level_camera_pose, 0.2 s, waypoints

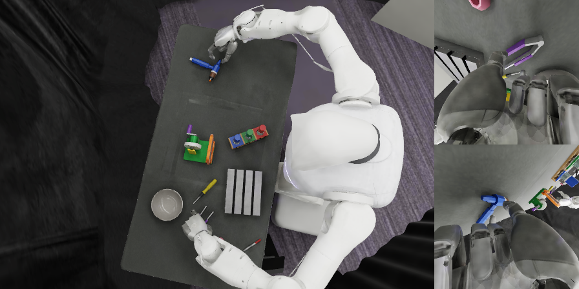R 7 1346 692, -18 87 -46, 90 -4 -43, 35, tips -52 -67 199, -50 -111 197, -28 -72 101, -7 -73 95, 13 -82 86. L -72 1345 -54, 0 100 -1, -80 0 60, 54, tips -53 60 198, -51 124 198, -26 75 101, -7 77 96, 12 80 85. Camera 1402, 0 98 21, 100 0 0
R502836423482587454590496457035t500500500i500500500m500500500r500500500l500500500 L482836237500600499420500560054t500500500i500500500m500500500r500500500l500500500

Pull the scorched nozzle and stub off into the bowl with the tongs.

R502836423482587454590496457038 L482841237500600500420500560056t500501500i500499500
